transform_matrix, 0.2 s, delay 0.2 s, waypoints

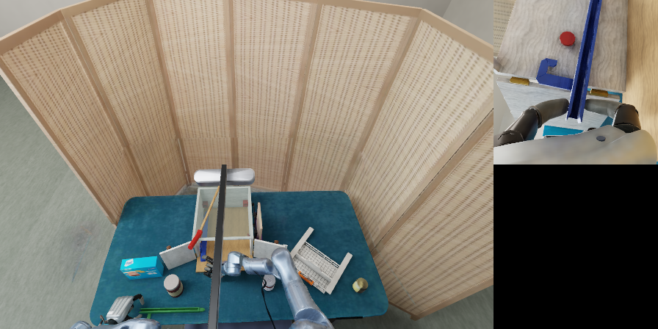R 398 163 83, 57 82 -1, 13 -10 -99, 16, tips 8 105 109, -1 119 141, -13 85 74, -31 81 76, -47 82 64. L 181 415 50, 12 -52 -85, 99 5 11, 37, tips -13 89 118, 2 121 147, 13 71 73, 29 75 69, 47 77 66. Camera -111 -37 1283, 69 -1 -73, 0 -100 1
right matrix: 0.813 0.130 0.567 0.398 -0.559 -0.096 0.824 0.163 0.162 -0.987 -0.005 0.083; gripper: 0.016; thumb: 0.008 0.105 0.109; index: -0.001 0.119 0.141; middle: -0.013 0.085 0.074; ring: -0.031 0.081 0.076; little: -0.047 0.082 0.064
left matrix: 0.016 0.993 0.115 0.181 0.854 0.046 -0.519 0.415 -0.521 0.107 -0.847 0.050; gripper: 0.037; thumb: -0.013 0.089 0.118; index: 0.002 0.121 0.147; middle: 0.013 0.071 0.073; ring: 0.029 0.075 0.069; little: 0.047 0.077 0.066

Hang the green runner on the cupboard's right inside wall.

right matrix: 0.813 0.129 0.568 0.410 -0.561 -0.090 0.823 0.171 0.157 -0.988 0.000 0.084; gripper: 0.000; index: -0.001 0.119 0.140
left matrix: 0.015 0.993 0.119 0.182 0.855 0.048 -0.516 0.414 -0.518 0.109 -0.848 0.051; gripper: 0.035
